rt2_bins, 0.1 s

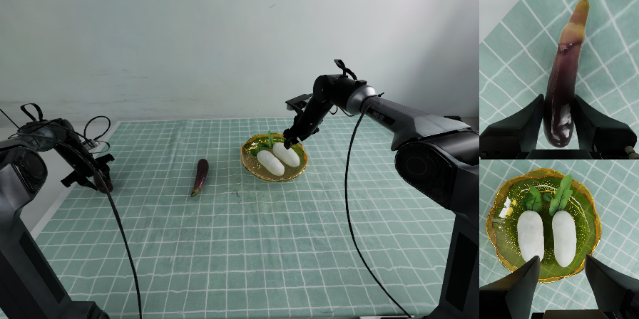R 486 -153 134, 27 15 -95, 54 -84 3, 62. L 401 507 40, 3 3 -100, 79 -62 1, 37. Camera 6 28 539, 70 1 -71, -1 -100 -2

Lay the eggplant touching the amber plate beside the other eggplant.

0 128 128 128 128 128 128 101 128 125 128 128 128 142 255
